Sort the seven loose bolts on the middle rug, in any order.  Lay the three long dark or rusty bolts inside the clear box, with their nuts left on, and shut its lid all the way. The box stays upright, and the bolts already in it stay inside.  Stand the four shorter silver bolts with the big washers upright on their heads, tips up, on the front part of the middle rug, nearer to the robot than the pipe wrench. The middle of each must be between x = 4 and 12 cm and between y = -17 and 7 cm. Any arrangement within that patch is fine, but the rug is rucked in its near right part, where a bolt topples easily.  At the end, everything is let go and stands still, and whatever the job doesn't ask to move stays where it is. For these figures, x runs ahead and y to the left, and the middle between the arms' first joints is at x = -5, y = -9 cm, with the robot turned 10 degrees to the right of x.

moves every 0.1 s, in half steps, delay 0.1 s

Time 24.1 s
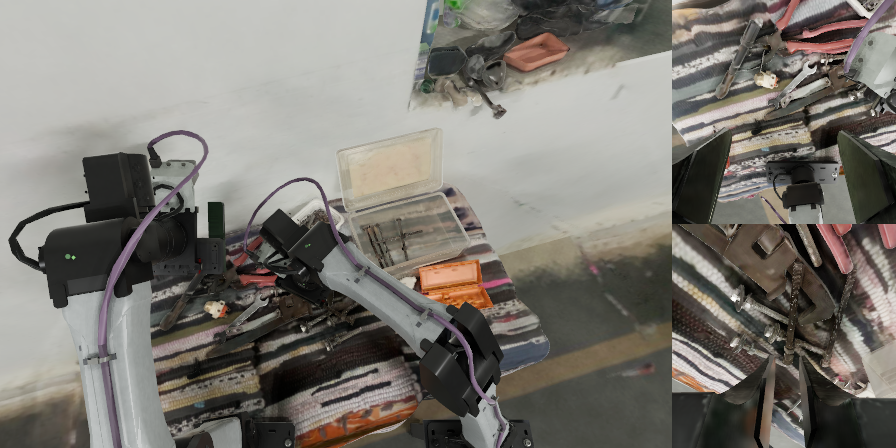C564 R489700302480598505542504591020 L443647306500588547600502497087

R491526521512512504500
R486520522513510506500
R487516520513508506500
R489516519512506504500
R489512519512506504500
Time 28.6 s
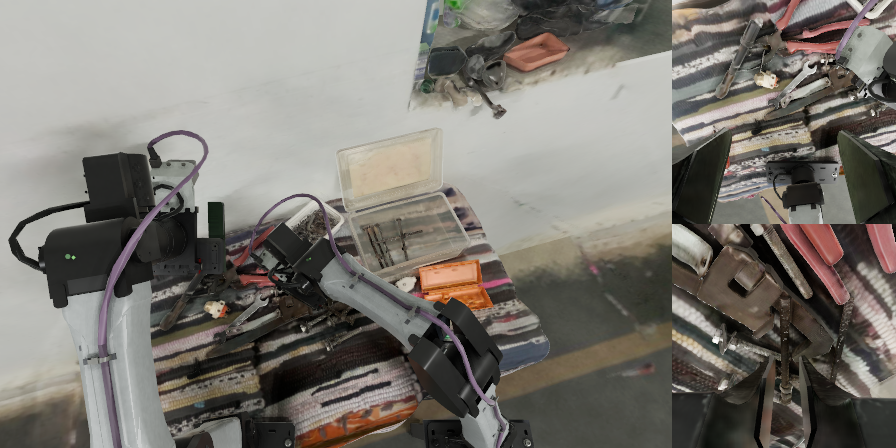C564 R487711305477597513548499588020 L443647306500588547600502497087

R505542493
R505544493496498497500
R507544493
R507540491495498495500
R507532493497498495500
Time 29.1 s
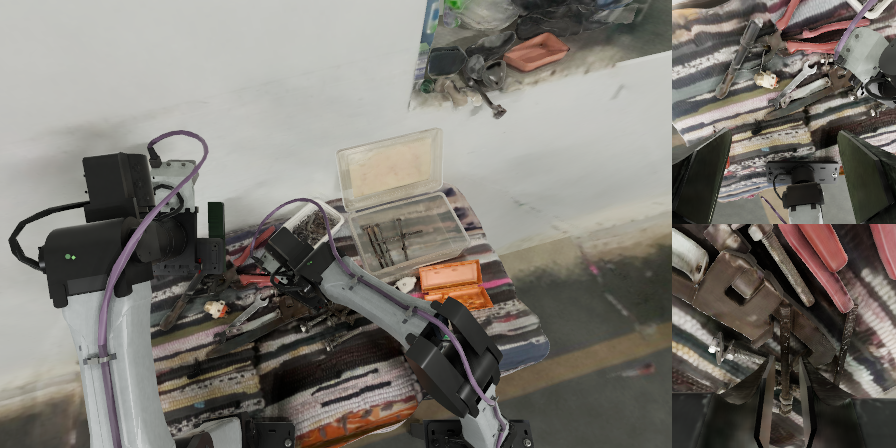C564 R487713305476596514548499588020 L443647306500588547600502497087

R507530493495498495500
R509530491495498493500
R510530489495498493500
R510530489495498493500
R510530489495498493500
R511530492493498493500
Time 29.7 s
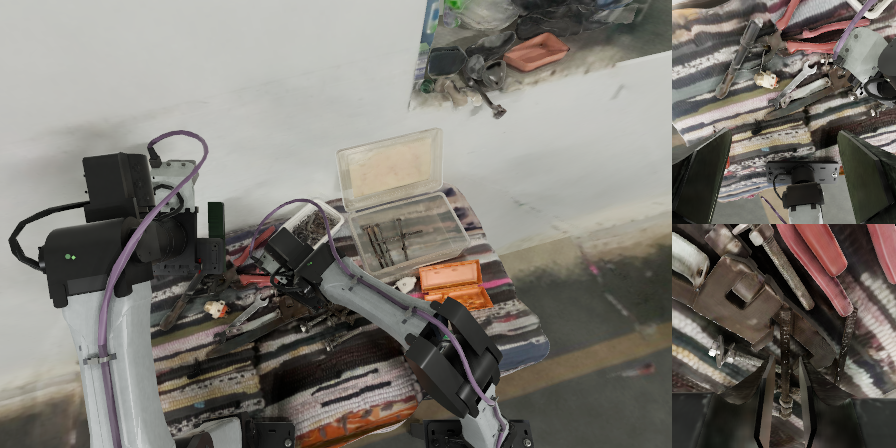C564 R486714305476596514547499588020 L443647306500588547600502497087

R511530492493498493500
R511528492495498493500
R509524491495498495500
R509522491495498495500
R509520493495500495500
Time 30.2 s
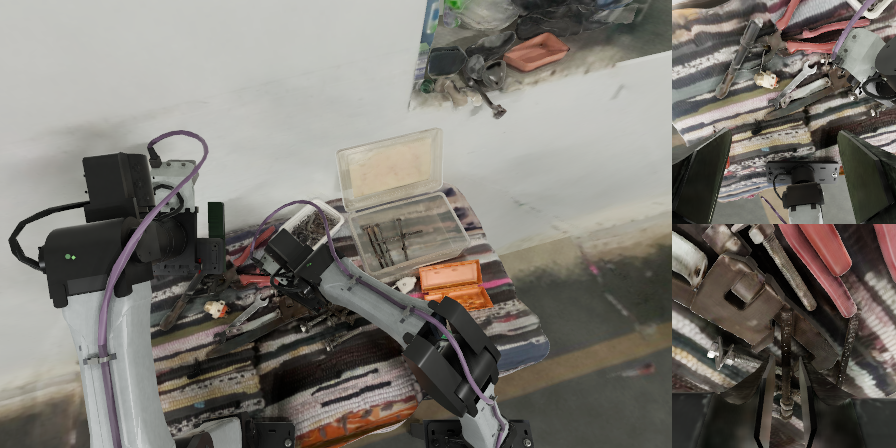C564 R486715305476596514547499588020 L443647306500588547600502497087

R509520493495498495500
R509520493495498495500
R509520493497498495500
R509520493495498495500
R509520493495500495500
R507518495497500495500
R507518495497498495500
R507518495497498495500
R507518495495498495500
R507518495495498495500
R507518495497498495500
R507518495497498495500
R507518495495500495500
R507518495497500495500
R507518495497498495500
R507518495497498495500
R507518493495498495500
R507518495495498495500
R507518495497500495500
R507518493497498495500
R507518493495498495500
R507518495495498495500
R507518495495498495500
R507518493495498495500
R507518493495498495500
R507518493495498495500
R507518493497498495500
R507518495497498495500
R507516495
R507516495
R507516495
R507516495
R507516495
R507510495
R502504498
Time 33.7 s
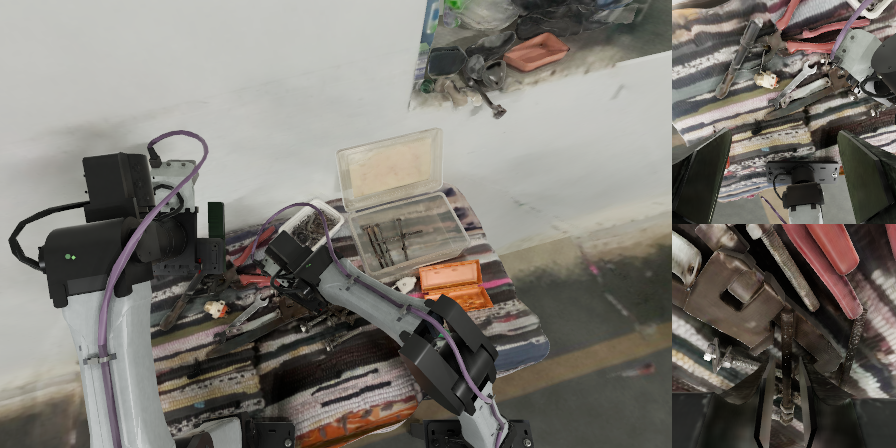C564 R487717304478597512547499588020 L443647306500588547600502497087

hold
hold
hold
R500500500500500500480
R500500500500500500480
R500500500500500500492
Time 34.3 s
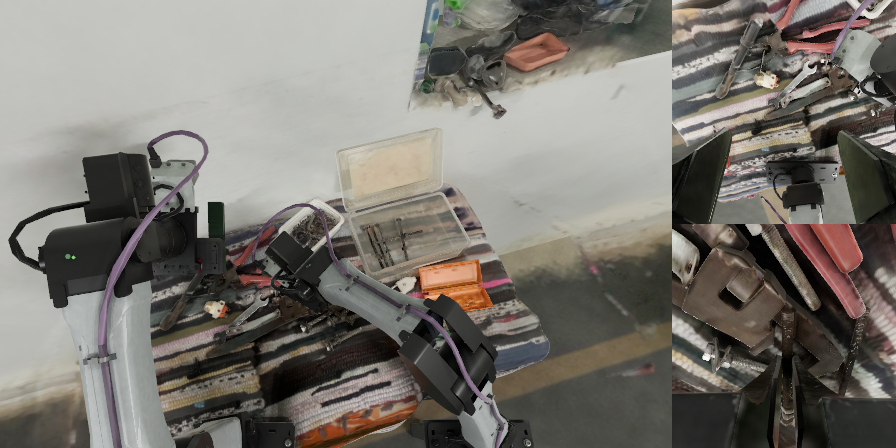C564 R488717304479597512547499588007 L443647306500588547600502497087

R500500500500500500495
R500500500500500500495
R500500500500500500495
R500456500
R500410500
R505370507500496502495
R514344512500492502495
R548372520498480498495
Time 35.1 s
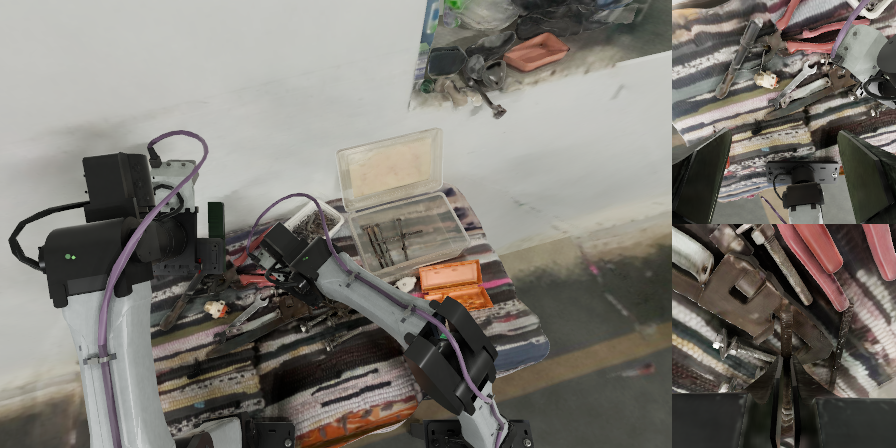C564 R485708306477596513547499588006 L443647306500588547600502497087

R573402524497472495495
R589430526493470495495
R588440530494464497495
R576438534497458504495
R560444528497458506495
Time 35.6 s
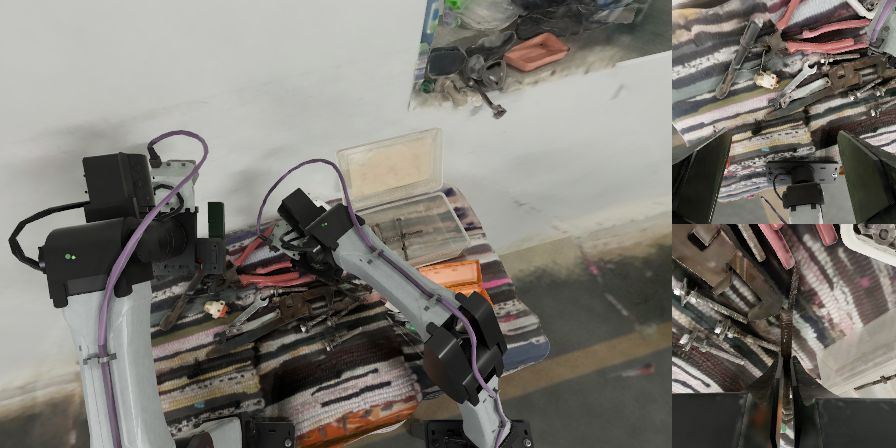C564 R497698315481598510534497594006 L443647306500588547600502497087

R562448530497456506495
R565452535497454508495
R560462530497458506495
R564470532495458505495
R564478532493456503495
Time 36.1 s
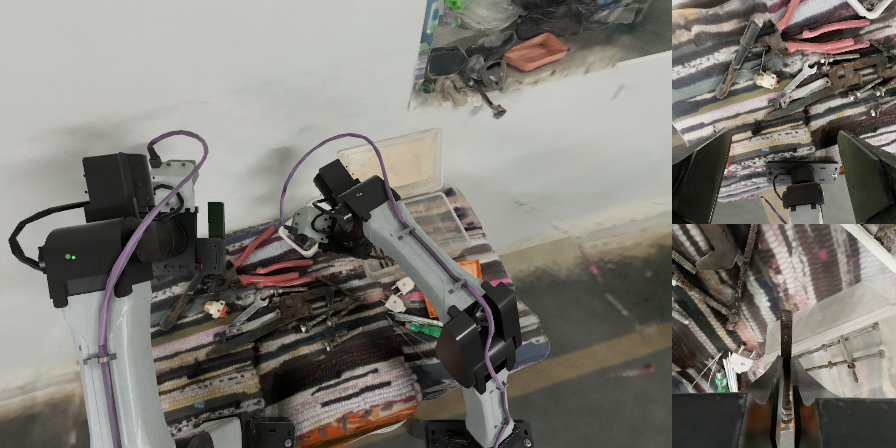C564 R510694325479598507513496599006 L443647306500588547600502497087

R556484527493458503495
R560492528491458503495
R564496528491456503495
R556496527491458505495
R553514523491462505495
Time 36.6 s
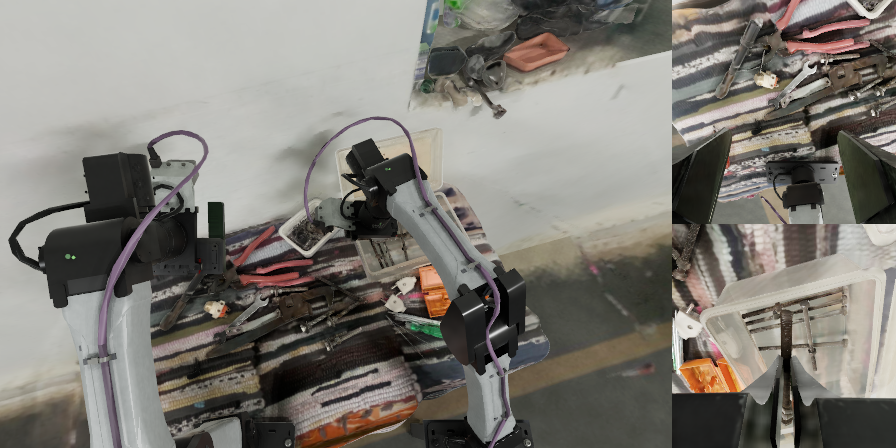C564 R523694335480598502490496599006 L443647306500588547600502497087

R548532516491464505495
R539540512491466505495
R524554502491476505495
R509560495493484507495
R499558492495492507495
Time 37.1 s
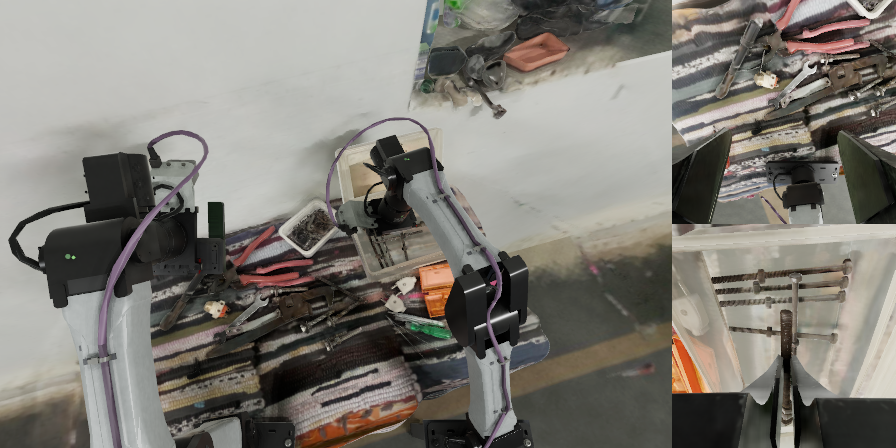C564 R532702339482598496473499596006 L443647306500588547600502497087

R494546501498496510495
R491534507500498510495
R491524507500498510495
R492522501498500510495
R494520497499500508495
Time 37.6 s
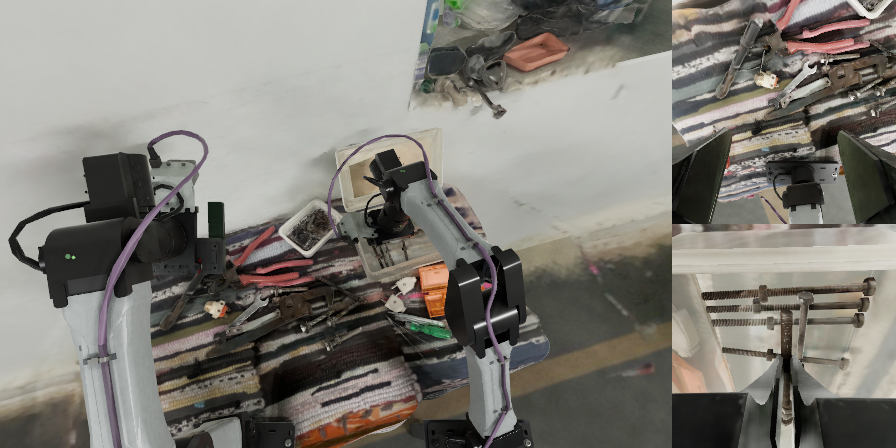C564 R532711339482598495470499595006 L443647306500588547600502497087

R495520495497500508495
R495516495497500508495
R494508497497500508495
R495504495497500508495
R497500493495500507515
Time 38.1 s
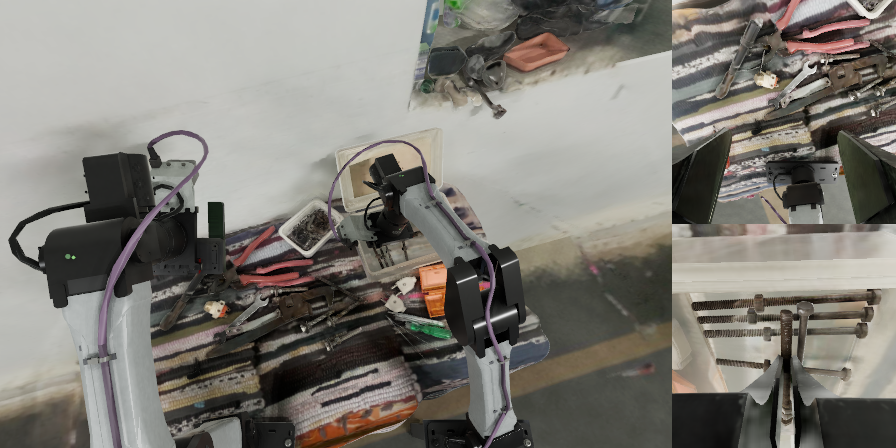C564 R532714340482598496470498595006 L443647306500588547600502497087

R497498491495500505515
R498496489495500505512
R498496489495500505500
R500494490495502503500
R500492490495502503500
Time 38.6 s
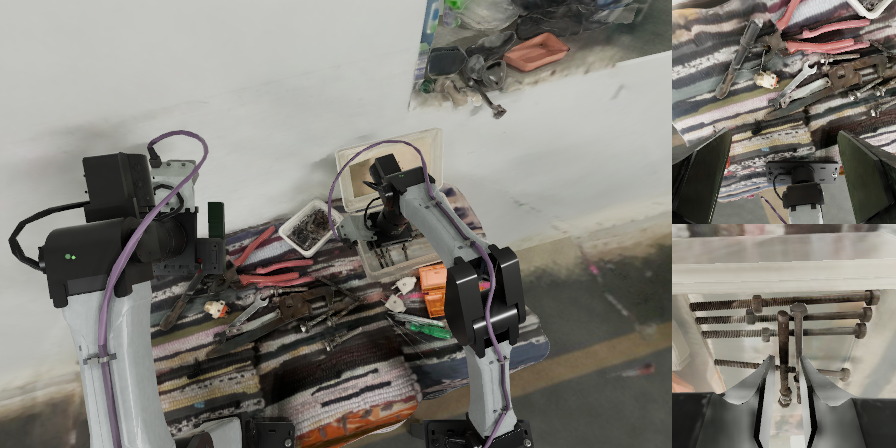C564 R532714340482598496470498595020 L443647306500588547600502497087

R500492490495502503500
R502492490495502503500
R502492490495502503500
R504492490495502503500
R504492490495502503500
R504492490495502503500
R502492490495502503500
R502492490495502503500
R502492490495502503500
R500492490495502503500
R500492490495502503500
R500492490495502503500
R502492490495502503500
R502444490495502503500
R500396490495500503500
R483364479497512504500
R470362461498522502500
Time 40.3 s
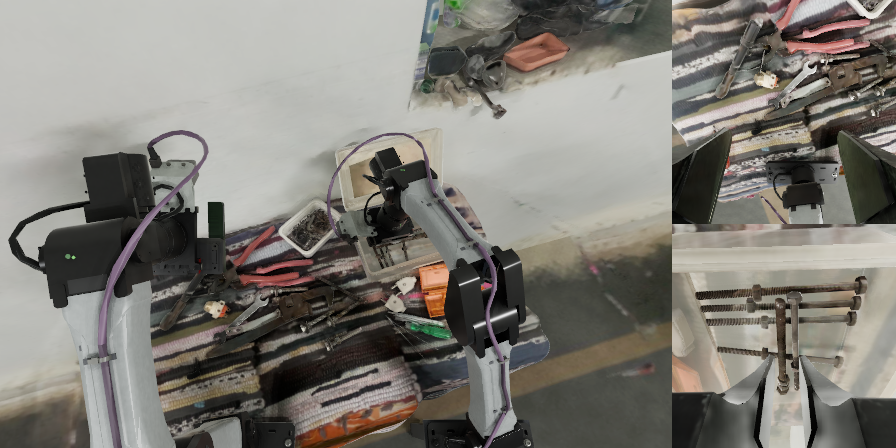C564 R531707341481598498470496595020 L443647306500588547600502497087

R461406427490540500500
R447430411492548499500
R441444412498556498500
R444454416503562496500
R446466433509568497500
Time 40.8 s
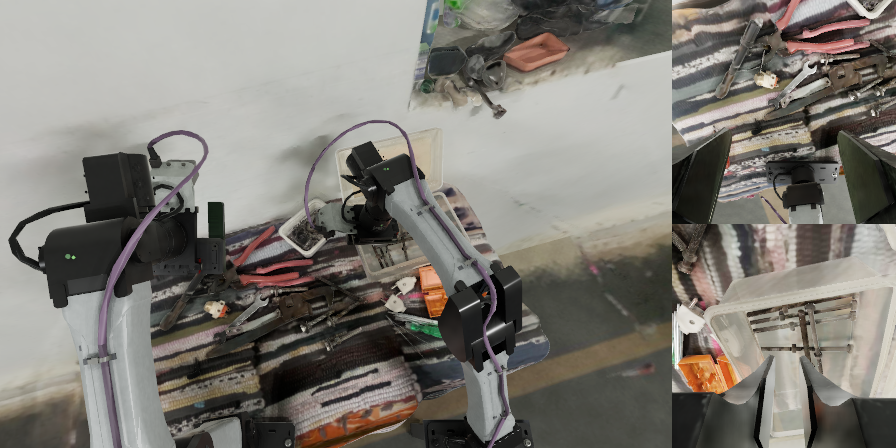C564 R521696330482598498490500599020 L443647306500588547600502497087

R444474447512570498500
R442480454516570501500
R440480458518570501500
R443496461518566501500
R446510467520562503500
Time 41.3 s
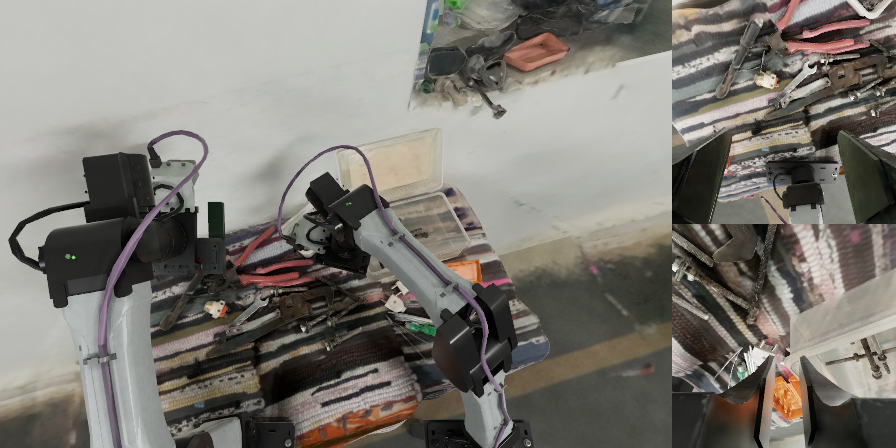C564 R508697316488599504524499597020 L443647306500588547600502497087

R459512477518552503500
R476516496517540505500
R486512514519526507500
R493516517517518507500
R493508517515512508500
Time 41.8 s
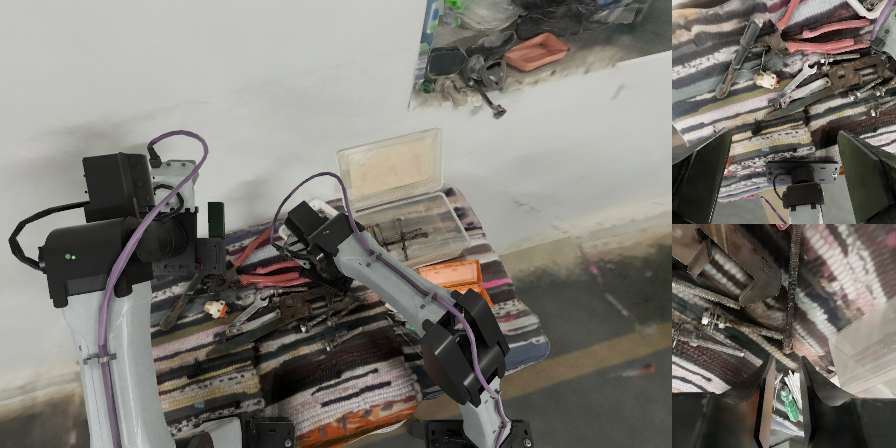C564 R503706310493599508545496589020 L443647306500588547600502497087

R489500519515508508500
R489496519515506508500
R491496517513506506500
R494496515511506506500
R494496513511506506500
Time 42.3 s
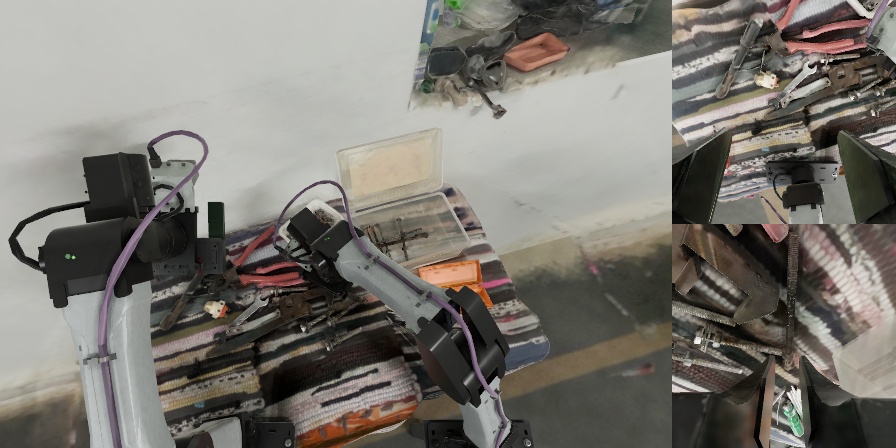C564 R503711310492599510547495588020 L443647306500588547600502497087

R496500514512504504500
R496496512510504504500
R496490514510504504500
R496486514510504504500
R496486512510504504500
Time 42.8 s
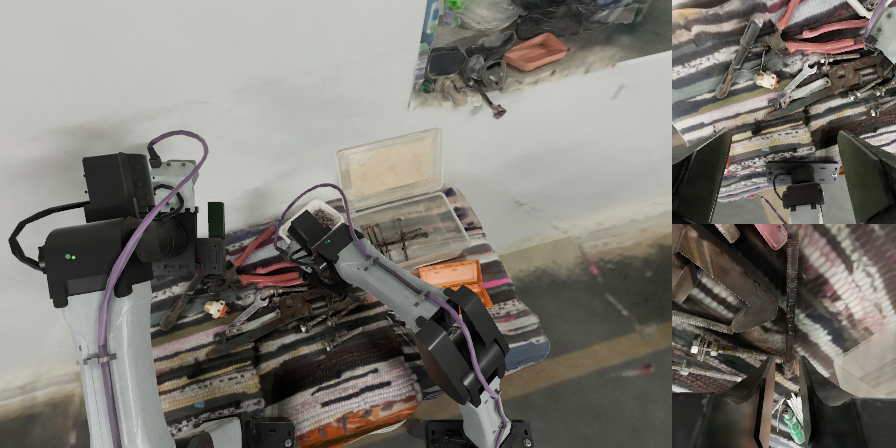C564 R503713311491599511547494588020 L443647306500588547600502497087

R496486510510504504500
R498486510508504503500
R498486510508504503500
R498484510508504503500
R496484510508504503500
R498484510508504503500
R498484510508504503500
R498484510508504503500
R496484510508504503500
R498484510508504503500
R496498510508504503500
R496510510508504501500
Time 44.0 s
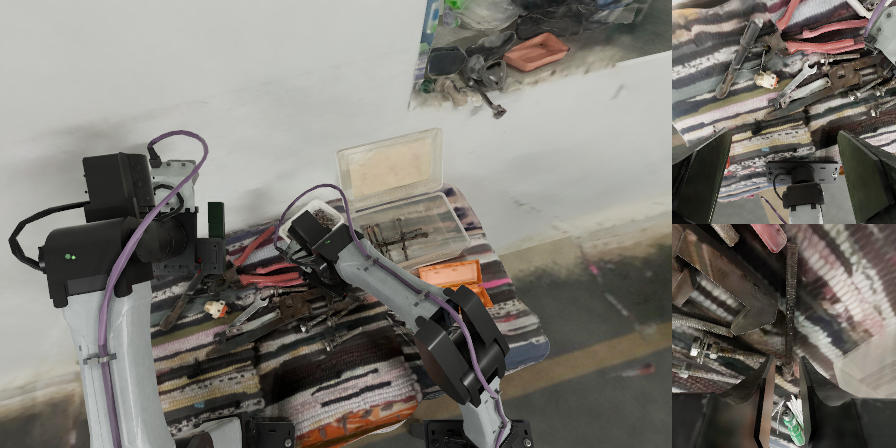C564 R502713311491599511547494588020 L443647306500588547600502497087

R498516510508504501500
R496516510508504501500
R494516509508502501500
R494518509506502501500
R494518509506502501500
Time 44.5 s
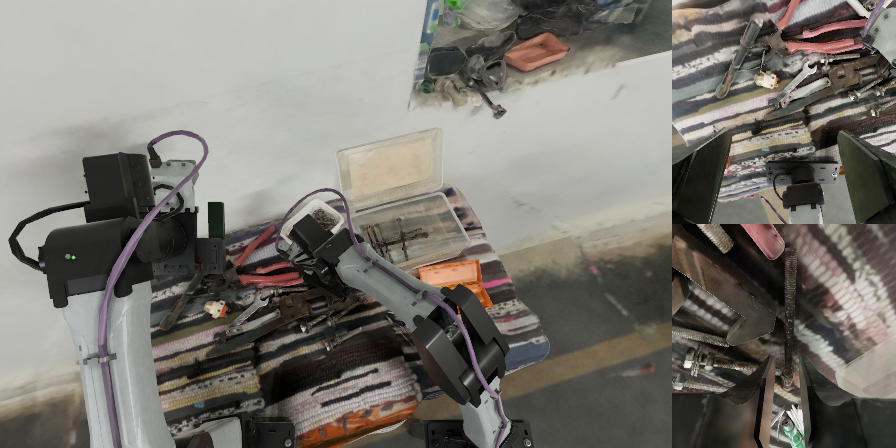C564 R502717311491599513548493588020 L443647306500588547600502497087

R495520507
R497522506
R497520506
R497516506
R497514504
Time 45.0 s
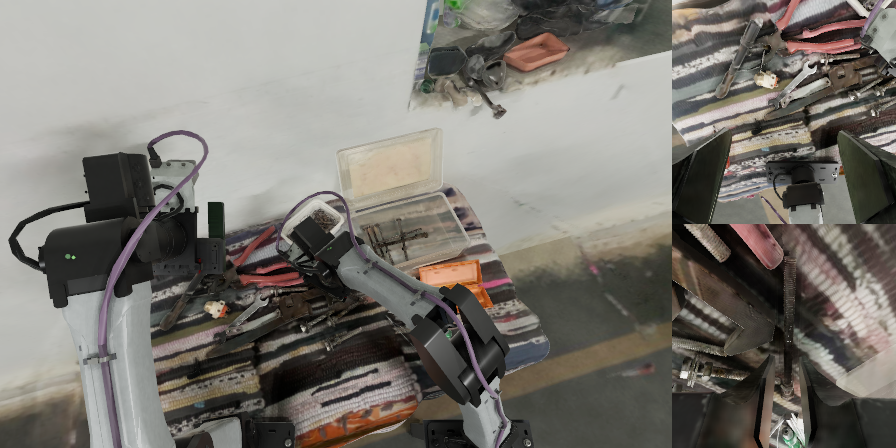C564 R502718312489598514548493587020 L443647306500588547600502497087

R499512504
R500512502
R500512502
R500512502
R502512502
R502512502
R500512500
R500510500
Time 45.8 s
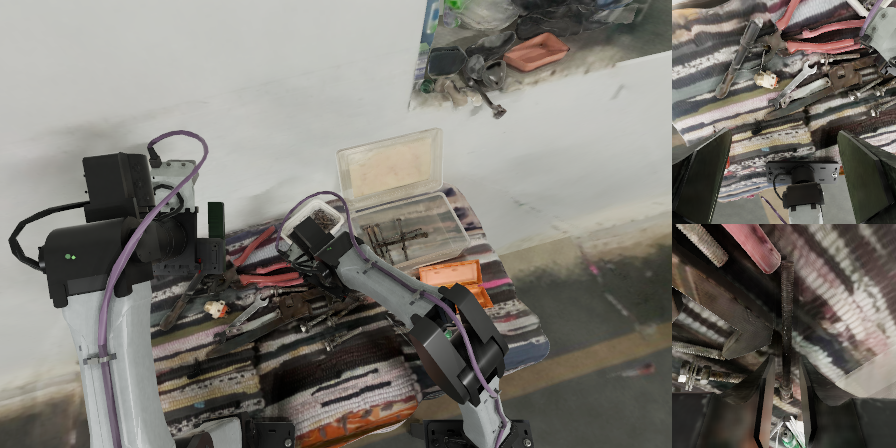C564 R502719312489598515548492587020 L443647306500588547600502497087

R500510500
R500510500
R500508500
R500508500
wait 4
R500500500500500500480
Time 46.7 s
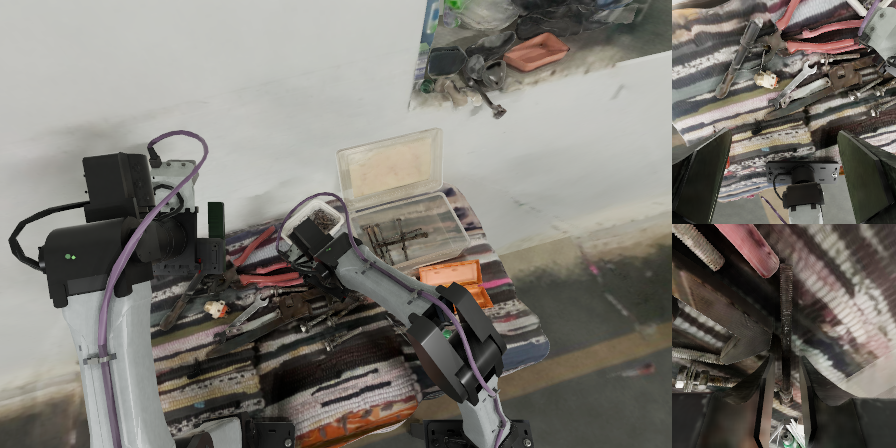C564 R502720312490598515548491587020 L443647306500588547600502497087

R500500500500500500480
R500500500500500500492
R500500500500500500495
R500500500500500500495
R500500500500500500495
R500454500
R500408500
R501364504500498502495
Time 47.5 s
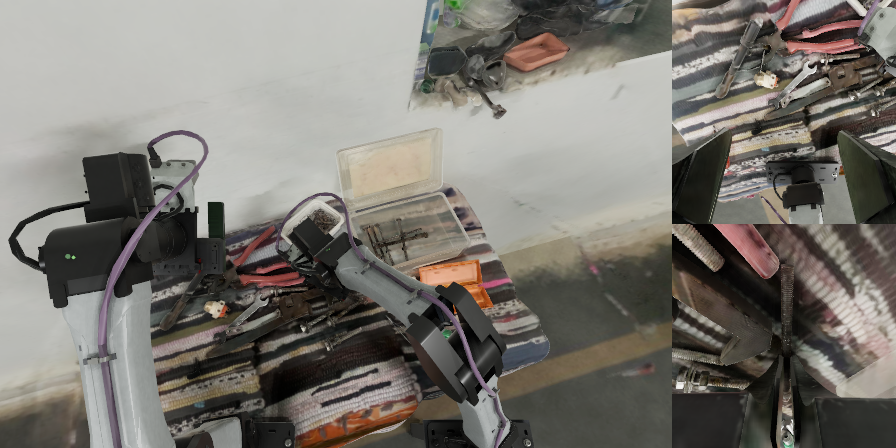C564 R502719312491598515549491587006 L443647306500588547600502497087

R507332505502496502495
R541348512498480502495
R574370518494464499495
R595404525492452499495
R600426532489446502495
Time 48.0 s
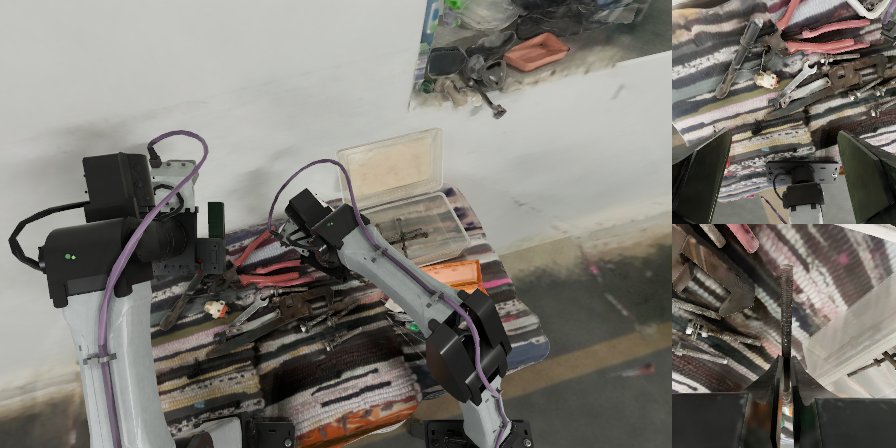C564 R504700318490598516542490590005 L443647306500588547600502497087

R568442517493454505495
R554444515494450509495
R555446521494446511495
R540446514496454514495
R551450524496452514495
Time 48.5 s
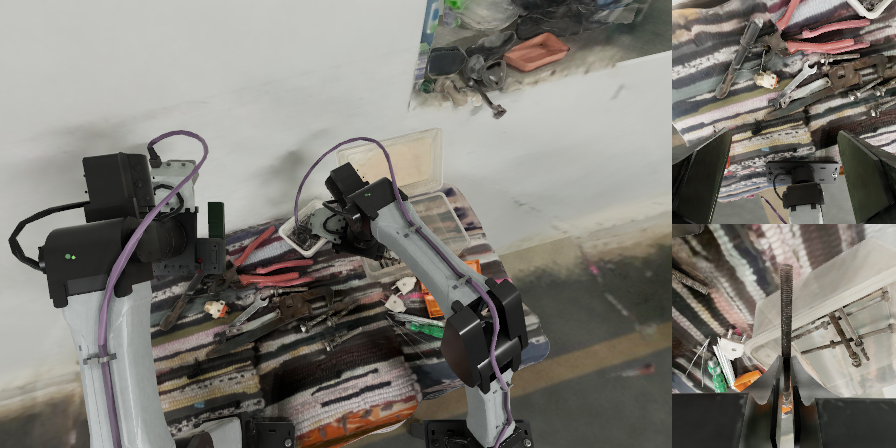C564 R519697326489599508519494598006 L443647306500588547600502497087

R559460525494448511495
R542464517494456511495
R548478520492454511495
R551494520489448508495
R541498512489456508495
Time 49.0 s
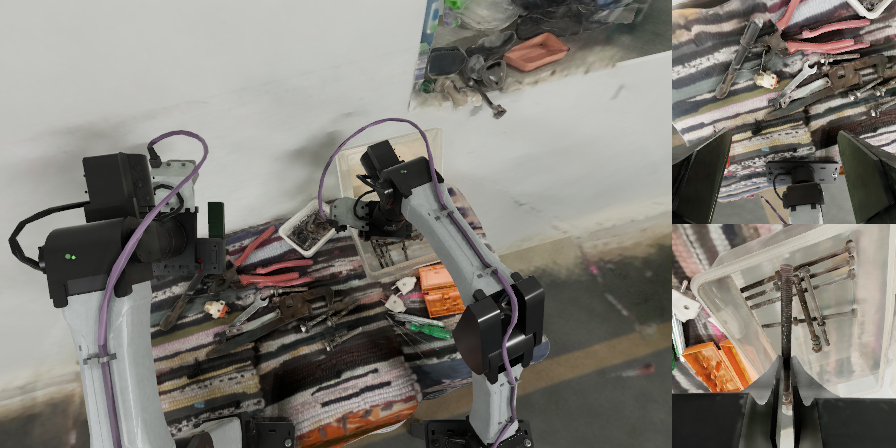C564 R530693333485599506497494600006 L443647306500588547600502497087

R543514513489458508495
R539528510490458511495
R531532509490462511495
R520548501490472511495
R505556495493480509495
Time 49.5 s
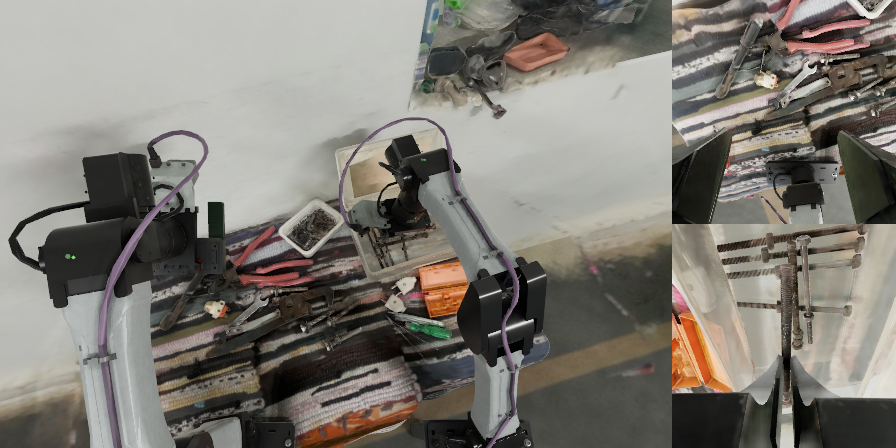C564 R540699339484599499477497597006 L443647306500588547600502497087

R493556493494486511495
R488548500498490512495
R487536506502494512495
R487526506502494512495
R487520504500496512495
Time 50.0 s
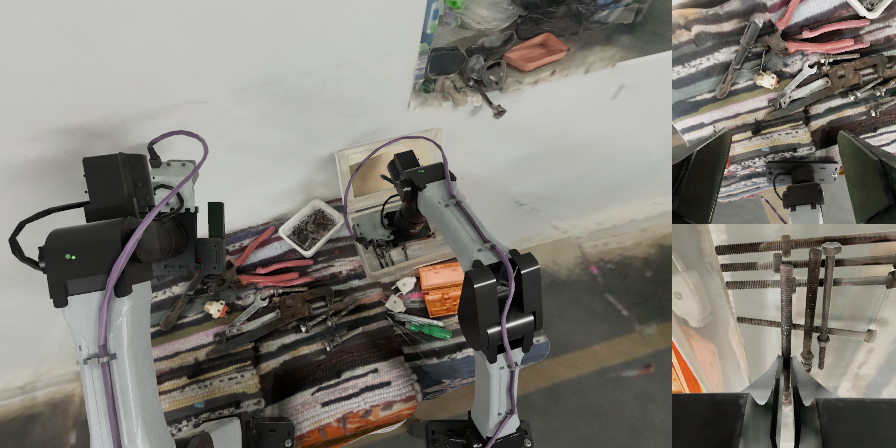C564 R541710337485599495472501596006 L443647306500588547600502497087

R488516502500496512495
R488518498498496512495
R490518496496496510495
R490508496496496510495
R490502496496496510495
